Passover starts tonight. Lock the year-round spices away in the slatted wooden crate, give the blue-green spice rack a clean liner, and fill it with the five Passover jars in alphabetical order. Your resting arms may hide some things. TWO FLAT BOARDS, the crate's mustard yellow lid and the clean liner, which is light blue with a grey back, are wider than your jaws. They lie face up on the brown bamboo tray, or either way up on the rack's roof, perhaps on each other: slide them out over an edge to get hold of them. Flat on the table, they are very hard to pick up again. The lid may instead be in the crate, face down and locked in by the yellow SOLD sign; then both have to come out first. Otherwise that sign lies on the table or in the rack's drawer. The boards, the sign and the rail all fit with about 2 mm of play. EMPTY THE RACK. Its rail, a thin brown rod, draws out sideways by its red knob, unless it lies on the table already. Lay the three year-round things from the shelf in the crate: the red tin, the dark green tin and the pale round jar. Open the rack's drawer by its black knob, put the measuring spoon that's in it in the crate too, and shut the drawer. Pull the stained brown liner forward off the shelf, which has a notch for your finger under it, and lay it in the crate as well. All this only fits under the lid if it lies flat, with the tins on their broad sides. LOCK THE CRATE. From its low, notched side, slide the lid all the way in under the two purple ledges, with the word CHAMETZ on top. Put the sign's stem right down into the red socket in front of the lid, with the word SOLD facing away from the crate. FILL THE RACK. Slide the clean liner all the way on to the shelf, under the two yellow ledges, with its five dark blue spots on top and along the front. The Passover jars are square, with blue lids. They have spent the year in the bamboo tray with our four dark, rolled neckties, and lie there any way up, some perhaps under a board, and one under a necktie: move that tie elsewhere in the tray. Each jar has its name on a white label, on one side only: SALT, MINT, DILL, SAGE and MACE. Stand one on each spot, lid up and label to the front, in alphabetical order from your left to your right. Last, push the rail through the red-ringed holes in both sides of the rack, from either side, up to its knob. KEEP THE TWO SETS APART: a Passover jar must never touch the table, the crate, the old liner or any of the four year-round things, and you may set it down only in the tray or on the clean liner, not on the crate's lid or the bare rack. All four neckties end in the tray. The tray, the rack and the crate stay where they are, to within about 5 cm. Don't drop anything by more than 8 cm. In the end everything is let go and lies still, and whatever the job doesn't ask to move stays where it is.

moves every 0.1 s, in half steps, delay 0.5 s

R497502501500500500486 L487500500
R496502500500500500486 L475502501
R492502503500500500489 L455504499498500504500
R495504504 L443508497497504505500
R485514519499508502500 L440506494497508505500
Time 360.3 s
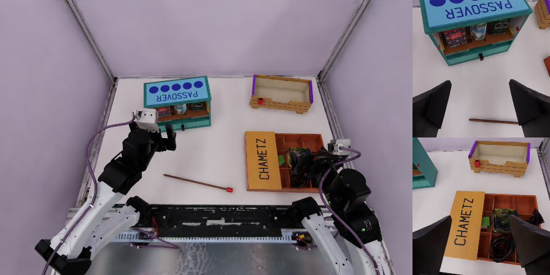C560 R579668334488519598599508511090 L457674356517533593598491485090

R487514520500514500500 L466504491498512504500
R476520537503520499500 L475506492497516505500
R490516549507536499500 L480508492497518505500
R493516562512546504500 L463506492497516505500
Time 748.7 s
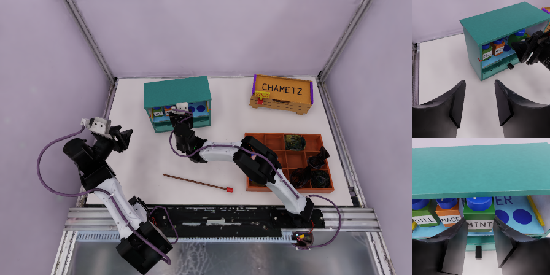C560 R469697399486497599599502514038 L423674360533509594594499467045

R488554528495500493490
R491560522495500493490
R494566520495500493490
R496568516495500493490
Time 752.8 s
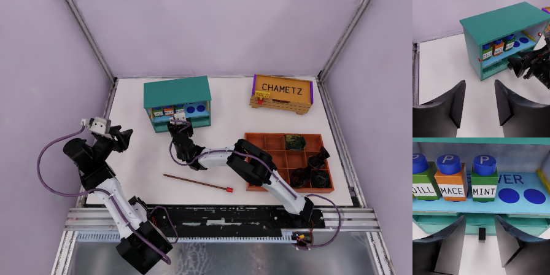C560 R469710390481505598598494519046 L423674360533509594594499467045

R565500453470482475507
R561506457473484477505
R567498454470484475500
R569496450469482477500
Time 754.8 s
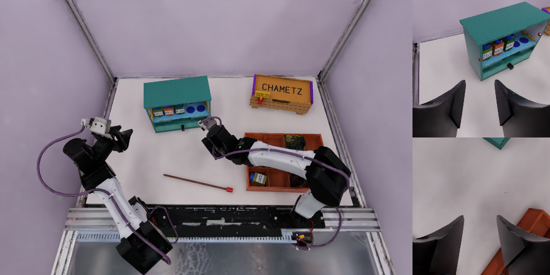C560 R509712360467570563577481561052 L423674360533509594594499467045

R584508438470476471500
R588508431468474470500
R577506438474478473500
R583504435470476471500
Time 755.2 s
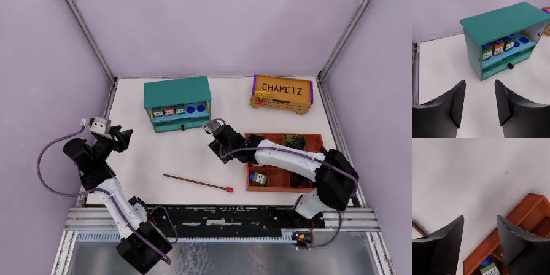C560 R518714354471581550569482570052 L423674360533509594594499467045

R590506430466474469500
R581506439471478474500
R582502437471476474500
R579502435471476474500
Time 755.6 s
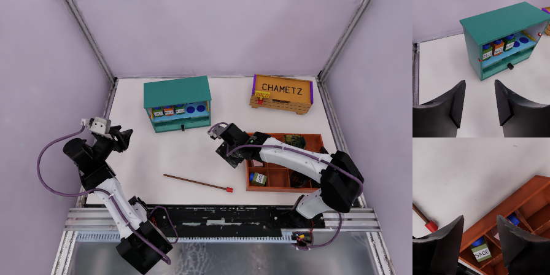C560 R527715348476590536561485578052 L423674360533509594594499467045

R579502435471476474500
R566500446477482479500
R562498451479484480500
R555494454481484484500
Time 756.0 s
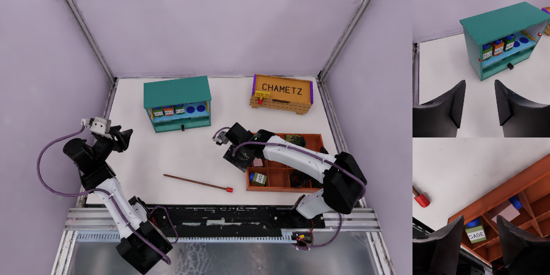C560 R535717342483596524553489584052 L423674360533509594594499467045

R554494456481486484500
R552494457483486485500
R548494460483488485500
R545494460484488487500
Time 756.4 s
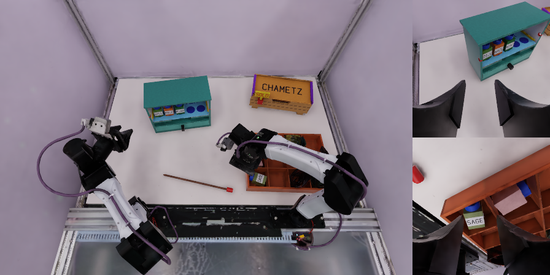C560 R542718337490599513547493588052 L423674360533509594594499467045

R544494462484490487500
R545494460484490487500
R542492463486490488500
R537492467488490489500
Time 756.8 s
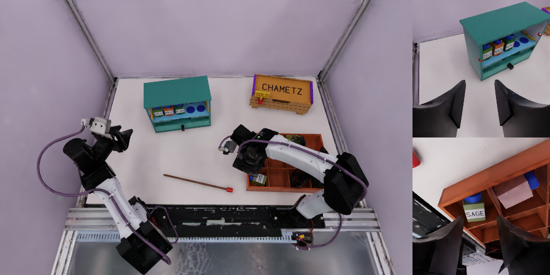C560 R545719335494599508543496590052 L423674360533509594594499467045

R533490472491492491500
R530490473490494493500
R527490474492494494500
R527490474492496494500
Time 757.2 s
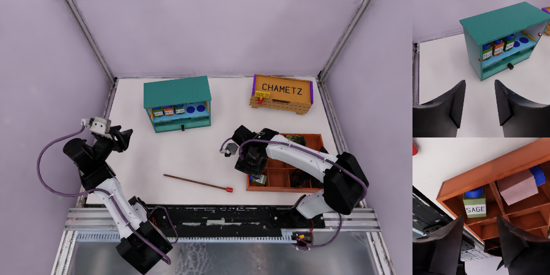C560 R547719333496600504540498591052 L423674360533509594594499467045

R525490477492496494500
R518492482494498495500
R513498489496498495500
R505500494
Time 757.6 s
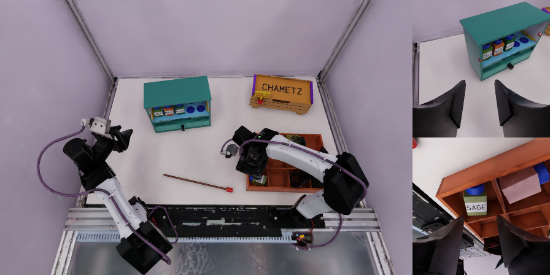C560 R548719333497600503539499592052 L423674360533509594594499467045

hold
hold
hold
hold
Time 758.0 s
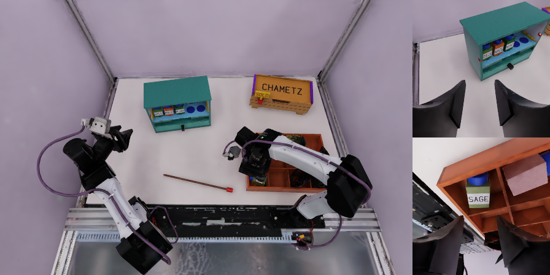C560 R551718330499600500538500593052 L423674360533509594594499467045

hold
hold
hold
hold
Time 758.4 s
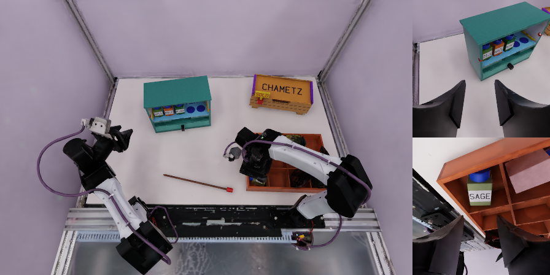C560 R552718329500600499537501593052 L423674360533509594594499467045

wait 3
R497510501
R499518502
R500528500
R496532503
R495534506
R492536507
R494538508
R495538506
R495534506
R495530506
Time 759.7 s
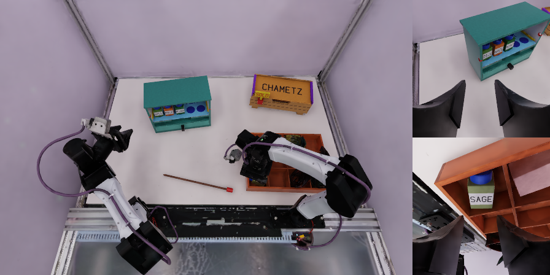C560 R553722328500600499537501593052 L423674360533509594594499467045

R494528508
R495530506
R495532504
R495528504
